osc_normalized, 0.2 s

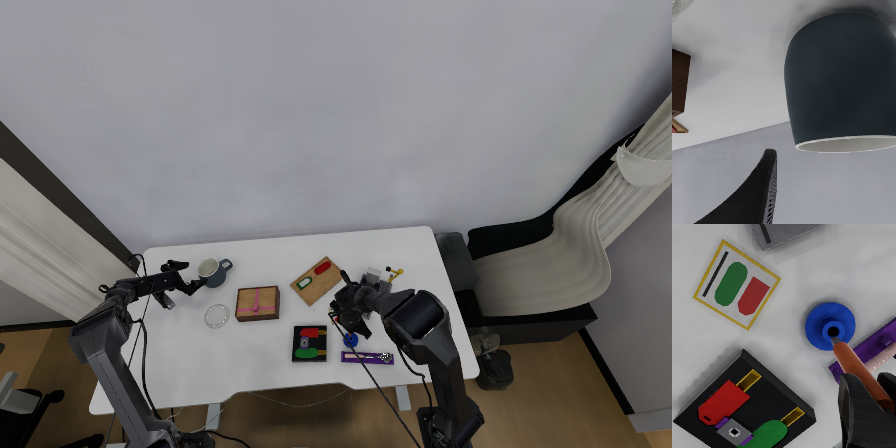R 284 -118 120, 0 0 -100, -74 -67 0, 12. L 527 400 111, 56 -53 -64, 69 72 0, 99. Camera -44 -66 1058, 61 -4 -79, -9 -100 -2

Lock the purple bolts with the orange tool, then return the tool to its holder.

[-0.002, -0.001, 0.000, -0.002, 0.004, 0.001, 1.00, 0.000, 0.000, 0.000, 0.000, 0.000, 0.000, -0.99]
